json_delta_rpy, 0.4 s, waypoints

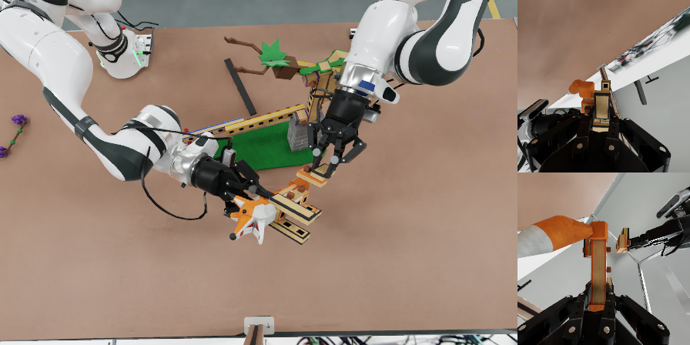R 698 37 399, 48 87 13, -65 25 71, 31. L 629 163 404, 77 -35 -53, 56 77 30, 31. Camera 867 30 1046, -34 -1 -94, 2 100 -2

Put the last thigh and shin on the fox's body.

{"right": {"position": {"x": -0.3, "y": 1.6, "z": -1.5}, "rotation": {"roll": -0.5, "pitch": -0.6, "yaw": 0.3}, "grip": 0.00}, "left": {"position": {"x": 13.4, "y": 0.8, "z": 8.5}, "rotation": {"roll": -0.3, "pitch": -0.3, "yaw": 2.1}, "grip": 0.00}}
